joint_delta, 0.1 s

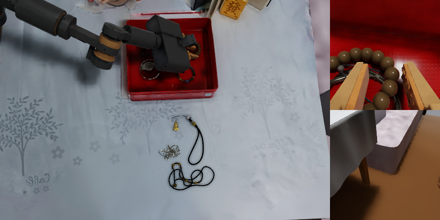R joints 111 -85 67 140 -27 -57 -158, 352 -427 95, 93 0 -38, 0 -100 2, 72. L joints -27 80 4 -57 -42 42 -57, 764 201 30, 73 -17 -66, -23 -97 0, 22. Camera 501 -93 762, 15 22 -96, 90 -44 3

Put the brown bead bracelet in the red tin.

L478495492479481524508499
